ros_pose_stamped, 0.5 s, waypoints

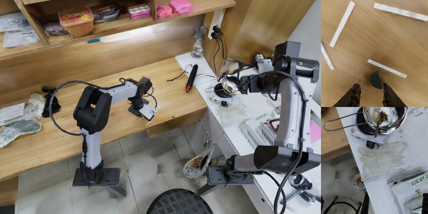R 276 -361 308, 45 -1 -89, -1 -100 1, 94. L 330 124 22, 3 0 -100, -82 57 -3, 24. Camera -162 17 857, 54 -1 -84, -1 -100 0
right_pose: {position: {x: 0.2756, y: -0.3612, z: 0.3078}, orientation: {x: 0.973, y: -0.002, z: 0.232, w: 0.005}}
right_gripper: {position: 0.0940}
left_pose: {position: {x: 0.3305, y: 0.1242, z: 0.0223}, orientation: {x: -0.463, y: 0.886, z: -0.009, w: 0.013}}
left_gripper: {position: 0.0244}

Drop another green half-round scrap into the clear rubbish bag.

right_pose: {position: {x: 0.2755, y: -0.3611, z: 0.3079}, orientation: {x: 0.973, y: -0.002, z: 0.232, w: 0.005}}
left_pose: {position: {x: 0.3262, y: 0.1259, z: 0.0101}, orientation: {x: -0.455, y: 0.890, z: 0.002, w: 0.002}}
left_gripper: {position: 0.0253}
